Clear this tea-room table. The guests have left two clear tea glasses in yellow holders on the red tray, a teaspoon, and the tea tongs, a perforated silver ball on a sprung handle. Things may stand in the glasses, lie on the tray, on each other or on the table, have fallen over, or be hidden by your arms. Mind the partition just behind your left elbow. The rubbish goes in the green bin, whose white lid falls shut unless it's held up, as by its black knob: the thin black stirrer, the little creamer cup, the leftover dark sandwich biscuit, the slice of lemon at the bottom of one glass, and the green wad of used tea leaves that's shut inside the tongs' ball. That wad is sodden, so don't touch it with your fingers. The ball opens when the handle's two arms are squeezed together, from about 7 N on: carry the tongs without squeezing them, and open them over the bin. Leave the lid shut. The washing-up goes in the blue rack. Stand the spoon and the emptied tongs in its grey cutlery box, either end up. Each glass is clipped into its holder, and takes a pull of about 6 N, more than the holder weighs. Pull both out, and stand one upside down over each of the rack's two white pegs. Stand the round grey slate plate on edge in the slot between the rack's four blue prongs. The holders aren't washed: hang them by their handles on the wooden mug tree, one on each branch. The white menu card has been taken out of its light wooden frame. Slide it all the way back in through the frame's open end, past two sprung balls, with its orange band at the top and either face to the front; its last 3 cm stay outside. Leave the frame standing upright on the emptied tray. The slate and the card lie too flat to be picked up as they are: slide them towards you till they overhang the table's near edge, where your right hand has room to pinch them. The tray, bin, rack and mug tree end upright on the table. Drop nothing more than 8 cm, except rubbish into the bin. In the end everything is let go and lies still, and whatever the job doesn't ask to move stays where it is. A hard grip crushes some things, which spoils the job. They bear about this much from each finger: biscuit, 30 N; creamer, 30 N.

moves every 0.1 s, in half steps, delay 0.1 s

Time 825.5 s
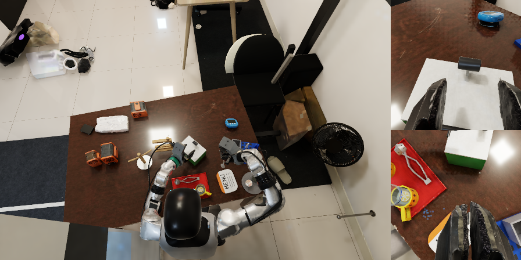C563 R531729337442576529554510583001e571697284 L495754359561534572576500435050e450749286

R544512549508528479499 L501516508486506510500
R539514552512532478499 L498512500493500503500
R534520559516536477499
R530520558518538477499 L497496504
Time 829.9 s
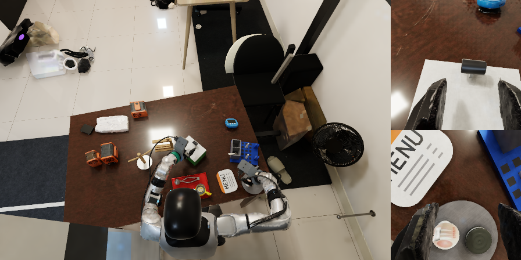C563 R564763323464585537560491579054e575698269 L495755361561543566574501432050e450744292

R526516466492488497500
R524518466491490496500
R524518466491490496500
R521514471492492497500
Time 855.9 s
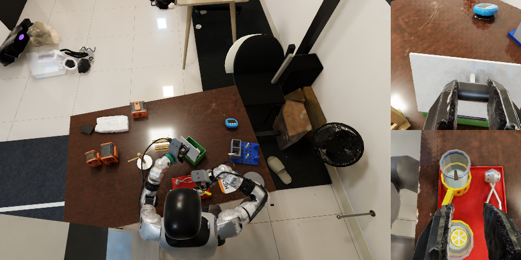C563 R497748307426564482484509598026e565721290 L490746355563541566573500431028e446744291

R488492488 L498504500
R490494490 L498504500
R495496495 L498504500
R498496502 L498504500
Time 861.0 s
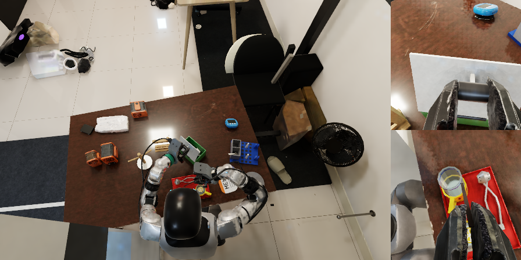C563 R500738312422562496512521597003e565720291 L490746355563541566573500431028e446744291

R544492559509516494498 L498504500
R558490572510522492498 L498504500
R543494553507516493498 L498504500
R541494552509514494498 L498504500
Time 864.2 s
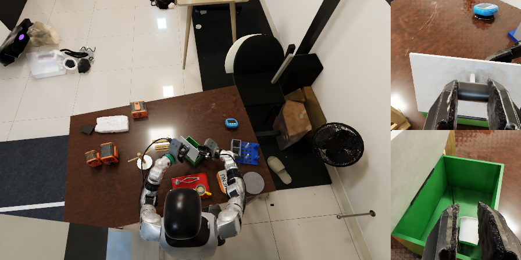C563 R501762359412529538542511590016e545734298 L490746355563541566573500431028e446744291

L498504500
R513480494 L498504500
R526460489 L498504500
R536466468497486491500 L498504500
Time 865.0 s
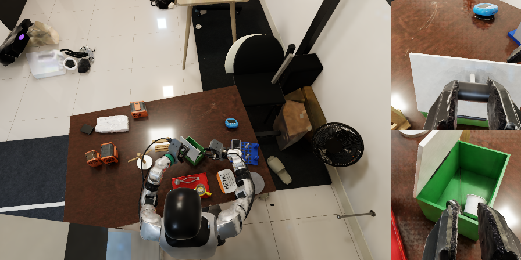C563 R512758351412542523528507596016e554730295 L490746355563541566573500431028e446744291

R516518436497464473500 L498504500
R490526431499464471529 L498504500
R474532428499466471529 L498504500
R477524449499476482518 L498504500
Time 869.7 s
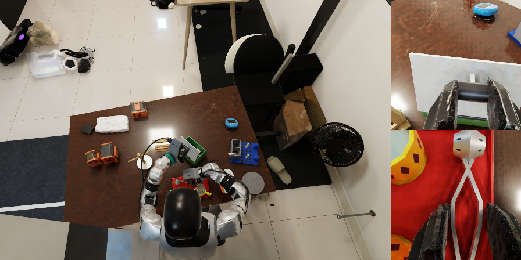C563 R489779320433573486482503598030e549736294 L490746355563541566573500431028e446744291

R500500500500500500495
R500500500500500500495
hold
hold
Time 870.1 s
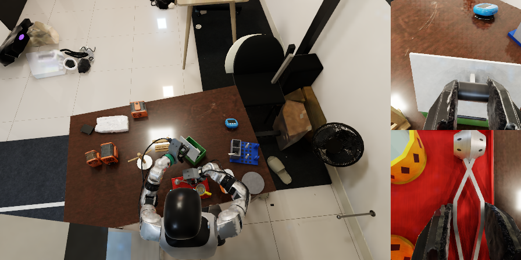C563 R489779320433573486482503598027e549736294 L490746355563541566573500431028e446744291

R500500500500500500508
R500474500
R500450500
R498428500
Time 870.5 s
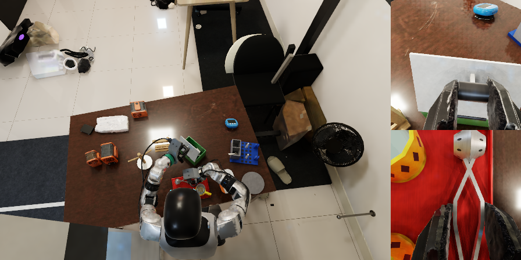C563 R490777321434574486482502598027e550734295 L490746355563541566573500431028e446744291

R494420499
R494446497
R494470497
R496488499
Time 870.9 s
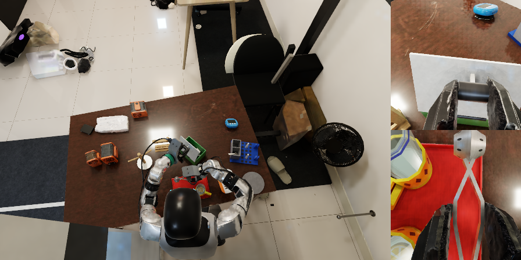C563 R489768320434574486482503598027e552731296 L490746355563541566573500431028e446744291

R498492502
R498492502
R498492502
R498494502
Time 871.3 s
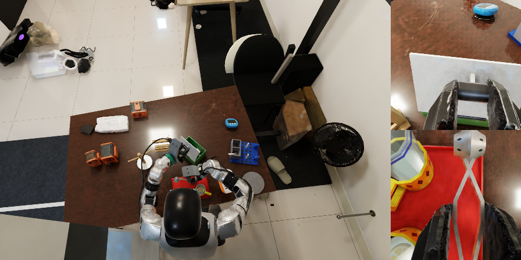C563 R489767320433573486483503598027e552731296 L490746355563541566573500431028e446744291

R498496502
hold
hold
hold
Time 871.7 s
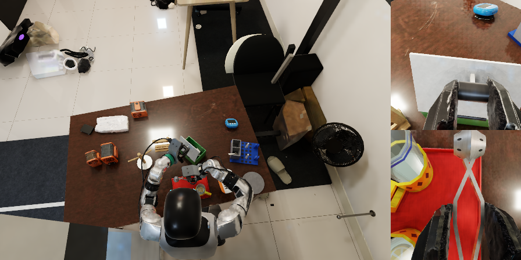C563 R489767321433573486482502598027e552731296 L490746355563541566573500431028e446744291

hold
R528494511503504494500
R555486522506508489500
R572480529509510485500
R570476527510510488500
R572476529510510488500
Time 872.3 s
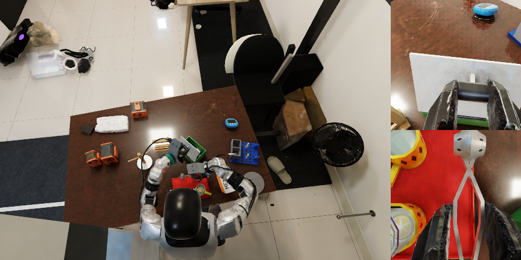C563 R498765324437578492487500599027e557727295 L490746355563541566573500431028e446744291

R574476530510512488500
R574480530508510487500
R574478530509510485500
R576480532509512485500
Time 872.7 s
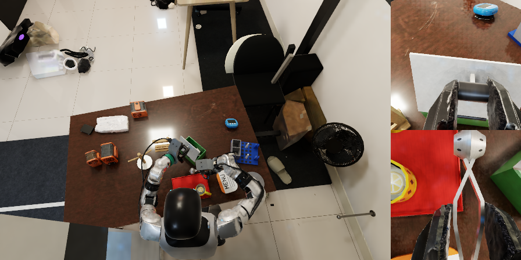C563 R513760330445583501494495600027e563721293 L490746355563541566573500431028e446744291

R576478540509514483500
R575476544511516484500
R562480540509514485500
R540480550507518485500
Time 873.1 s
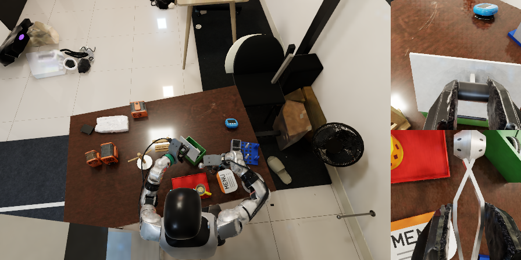C563 R524756335452587508501491600027e565717293 L490746355563541566573500431028e446744291

R517478564507520485500
R491484570503524484500
R478496563497524485500
R472500556495522485500
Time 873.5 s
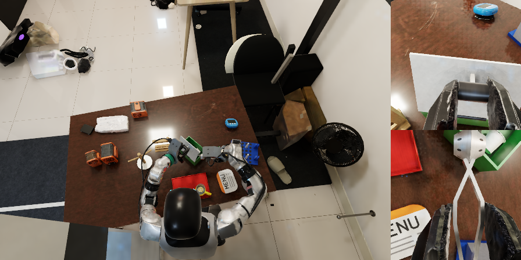C563 R520751346457589515508488599027e559714299 L490746355563541566573500431028e446744291

R481512547496522487500
R489520539498518489500
R496520532500514490500
R502520523501510492500
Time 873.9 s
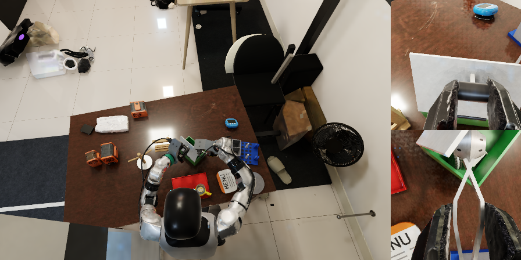C563 R515753352462591516516490598027e551714305 L490746355563541566573500431028e446744291

R510522514501506492500
R511522508501504494500
R509522506
R509522506
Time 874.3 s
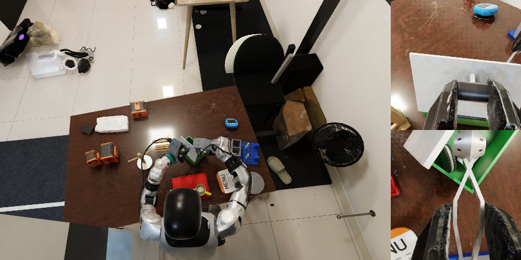C563 R514756354464592516518490598027e549715306 L490746355563541566573500431028e446744291

R509522506
R509522506
R509518504
R509512504
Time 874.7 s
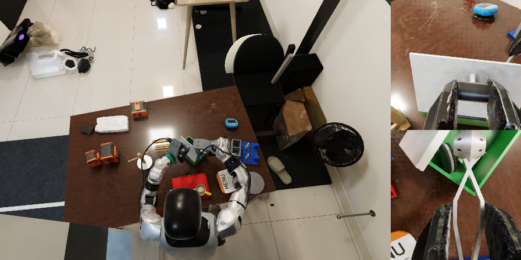C563 R514759354464592516519490598027e548716306 L490746355563541566573500431028e446744291

R509506504
R509506504503502496490
R509506504
R508504503503502496484
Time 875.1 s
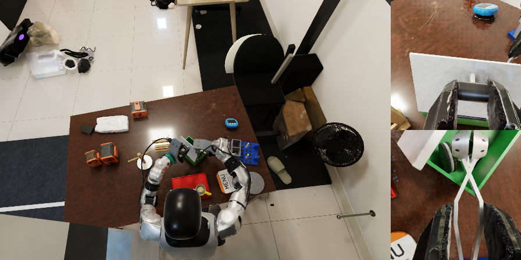C563 R515759354464592517519490598023e548717306 L490746355563541566573500431028e446744291

R506500503503500496487
R504500503500500498490
R504500501500500498494
R502500500500500498495
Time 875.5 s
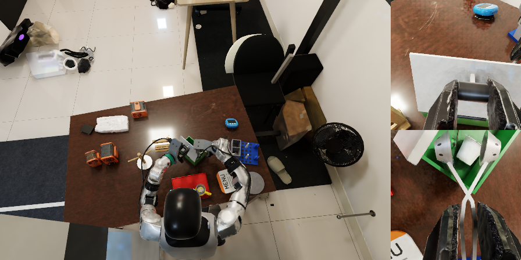C563 R516760354465592517519489598014e548717306 L490746355563541566573500431028e446744291

R500498500500500500495
R500498500500500500504
hold
hold
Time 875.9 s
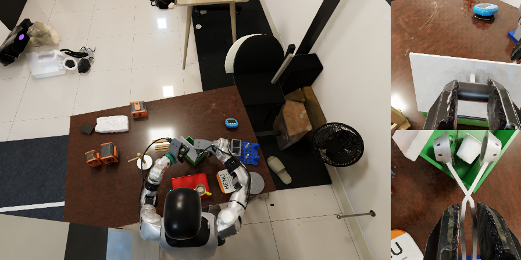C563 R516760354465592517519489598014e549716306 L490746355563541566573500431028e446744291

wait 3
R500476502501504504509
R500454502501510506500
R498438502502514511500
R492436499500516512509
R494446499501518516500
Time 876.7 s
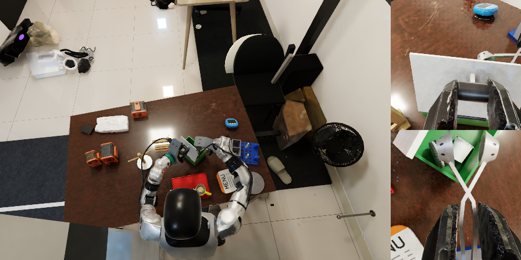C563 R516751355464591522526487596017e550713306 L490746355563541566573500431028e446744291

R494454499501522518500
R496470501502526521509
R495482503502530523500
R497492504502534525500
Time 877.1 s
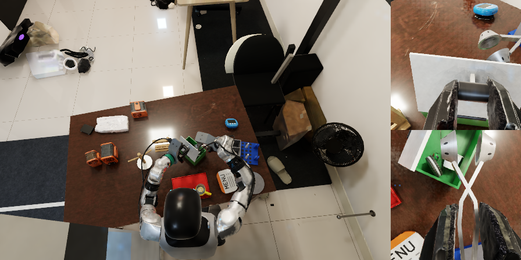C563 R516745355460587528538488592019e551712305 L490746355563541566573500431028e446744291

R497494506503536527509
R494496501503524519500
R494496501502512511500
R496498499
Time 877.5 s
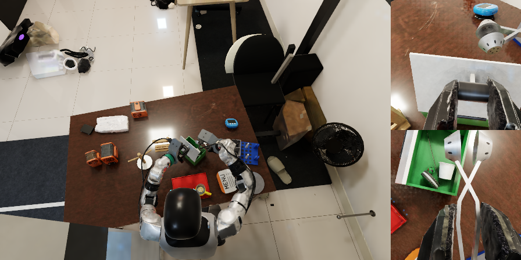C563 R516744356456581538555491583021e552716304 L490746355563541566573500431028e446744291

R496504497497500504509
R496504497
R496504497
R498504498
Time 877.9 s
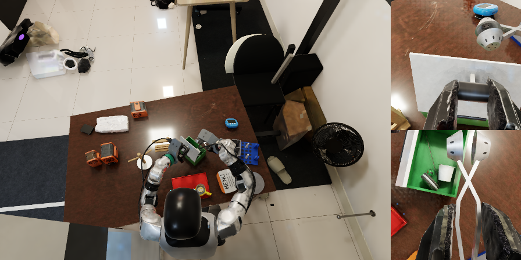C563 R515744356455581538555492583022e552716304 L490746355563541566573500431028e446744291

hold
hold
hold
hold
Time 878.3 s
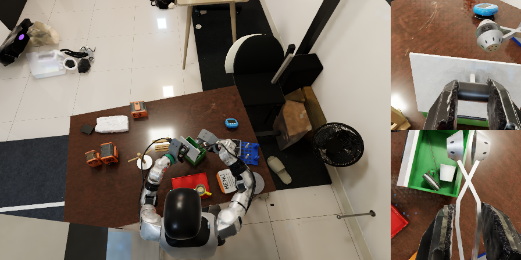C563 R515744356455581537556493583022e552717304 L490746355563541566573500431028e446744291

R517496495509488494514
R534492490519476487500
R545486488526466482495
R541486485526462480495
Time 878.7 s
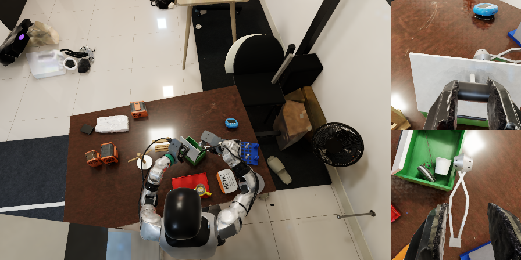C563 R520743355455580539546484587031e557716300 L490746355563541566573500431028e446744291

R541486485526462480495
R545488486526462478495
R545484488528462479495
R545480490528462481500
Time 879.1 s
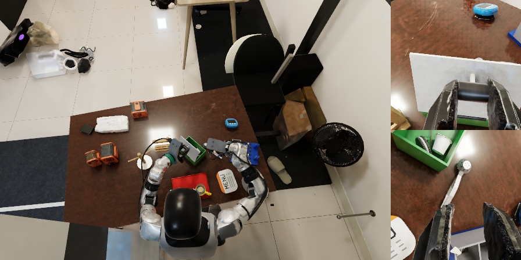C563 R528742352455580540527470591025e564715294 L490746355563541566573500431028e446744291

R545482490528462481500
R544484492526464480500
R545486496524466478500 L512504514
R545486498523468476500 L524506527499500504500
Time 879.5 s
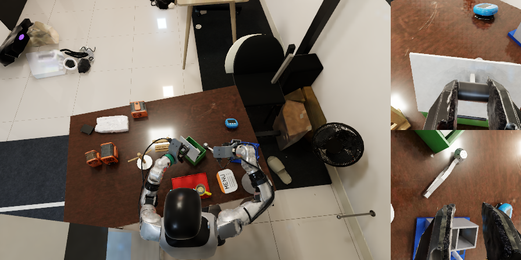C563 R535739350454579541498453588024e569712288 L490746355563541566573500431028e446743291

R547490500521470473500 L534510537
R546494502519472473500 L536514537
R544496506516472470500 L534518537
R543498508516472468500 L532522534
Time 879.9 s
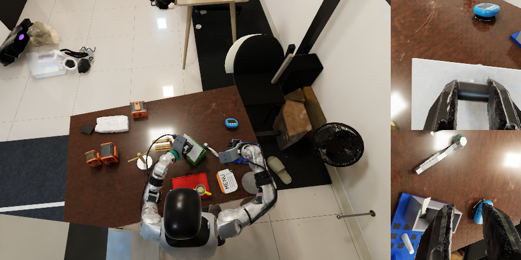C563 R541737350458580543474444579024e570711288 L496749361562543565573499432028e450741295

R541502511512474466500 L529526532
R537508511508476465500 L527530529
R534510514507478463500 L522528522
R534512516505478460500 L517524517
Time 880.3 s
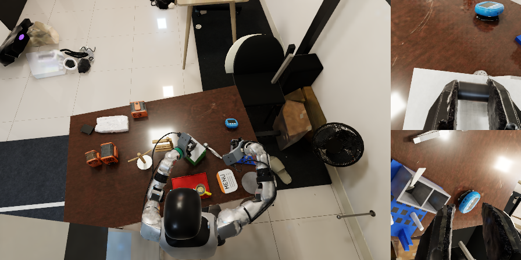C563 R546736353466583544452445568024e568709291 L500755365562544566573499432028e454741296

R531516520503480460500 L512516512
R531516522504480458500 L510510510
R532520524502484456500 L511502508507502497500
R530520526502484454500 L511496506509504497500
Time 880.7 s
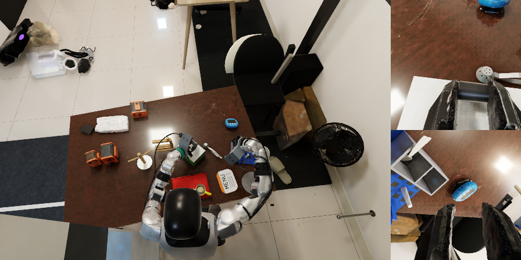C563 R550737358480587544432455558024e563707296 L500759367561544566574499432028e455741296

R528520527500484453500 L509496504506502499522
R530518526502484454500 L508496501504502501522
R530520526501486451500 L512488500506504499515
R532518526503486452500 L518476503509506497500
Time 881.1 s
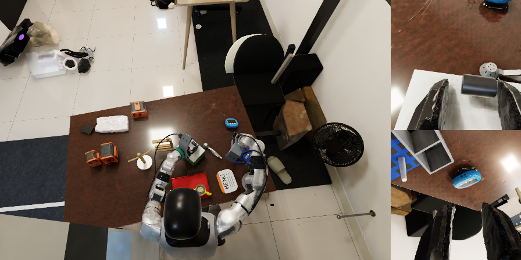C563 R552738364498589546417473548024e557704301 L499762367560546566574498433048e455741296

R530516528503484452500 L518474503509504497500
R533514528503486452500 L514478502509504497500
R529514521501490460500 L501478494506502499500
R526510513499494469500 L492480486
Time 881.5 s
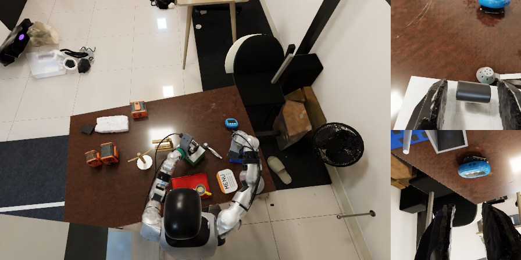C563 R554740369514586549408493538024e552702305 L501760367561543566573500432049e455741296

R523504508500496478500 L485486483
R519502508501498482500 L487492483
R517502507501498484500 L486492487
R515500509502498486500 L488492488
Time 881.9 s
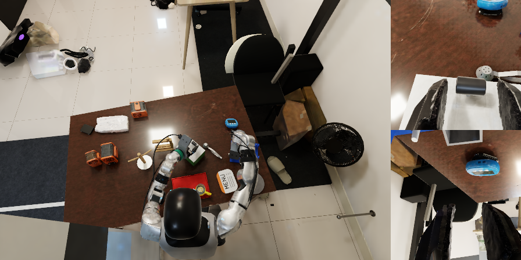C563 R556741370520585550406501535024e550701306 L499758364561543566573502432049e453742294

R513498508502498486500 L486492487
R515498507502498486500 L488492488
R513498506502500488500 L490494490
R511496504501500492500 L495498495
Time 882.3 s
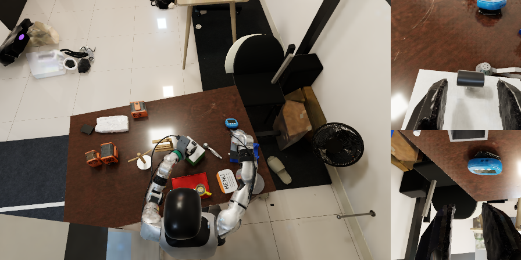C563 R556741371522583551406505533024e549701306 L497756363561543567573502432049e452743293

R510496502 L496502497
R510496502 L496502499
R510496500 L496502499
R512498500 L496502499
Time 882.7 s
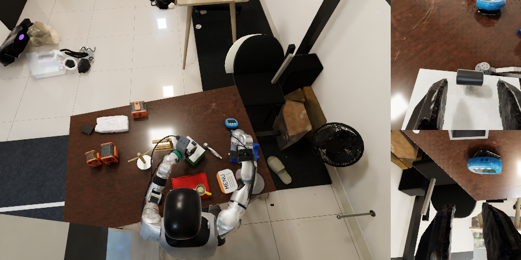C563 R556741371523583551406507532024e549701307 L497756362561543567573502432049e451743293

R504498501
R504498501
hold
hold
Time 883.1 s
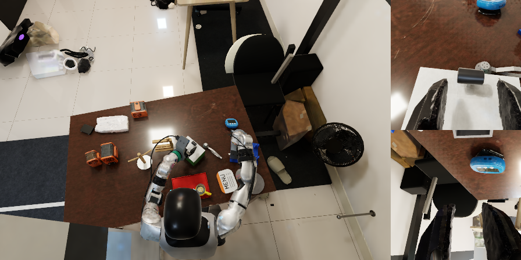C563 R557741372524582551406508533024e549701307 L497756362561543566573501432049e451743293

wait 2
R491514496494486497500
R479530492489472494500
R474542489484462489500
R468546488482458489500
